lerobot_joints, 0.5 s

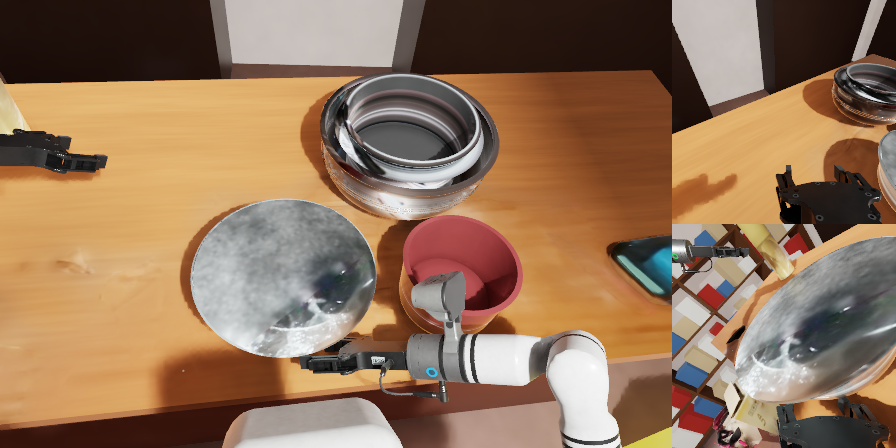R joints 7 113 -82 -122 -103 -88 180, 277 -15 48, 24 83 -50, 59 -53 -60, 62. L joints -45 -68 50 71 110 103 -153, 497 312 226, 65 -41 -64, -53 -85 0, 62. Camera 17 18 686, 61 -8 -79, -5 -100 6
{"right_j1.pos": 7.0, "right_j2.pos": 113.2, "right_j3.pos": -81.9, "right_j4.pos": -121.6, "right_j5.pos": -103.4, "right_j6.pos": -87.5, "right_j7.pos": 180.4, "right_grip.pos": 100, "left_j1.pos": -45.2, "left_j2.pos": -68.4, "left_j3.pos": 50.2, "left_j4.pos": 71.4, "left_j5.pos": 110.0, "left_j6.pos": 102.9, "left_j7.pos": -153.3, "left_grip.pos": 100}

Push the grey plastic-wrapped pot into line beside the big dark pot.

{"right_j1.pos": 17.9, "right_j2.pos": 119.0, "right_j3.pos": -93.4, "right_j4.pos": -119.9, "right_j5.pos": -126.3, "right_j6.pos": -75.1, "right_j7.pos": 195.2, "right_grip.pos": 100, "left_j1.pos": -45.2, "left_j2.pos": -68.4, "left_j3.pos": 50.2, "left_j4.pos": 71.4, "left_j5.pos": 110.0, "left_j6.pos": 102.9, "left_j7.pos": -153.3, "left_grip.pos": 100}
